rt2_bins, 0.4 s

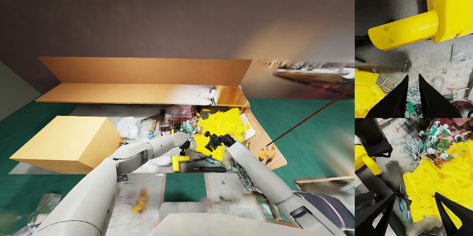R 549 -200 183, 37 33 -86, 77 -63 9, 89. L 560 -1 57, -1 -1 -100, 19 98 -1, 23. Base. Camera 159 59 943, 66 0 -75, 0 -100 0

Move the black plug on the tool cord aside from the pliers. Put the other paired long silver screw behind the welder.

0 100 156 99 92 156 216 2 131 109 129 128 127 108 187 128 128 127
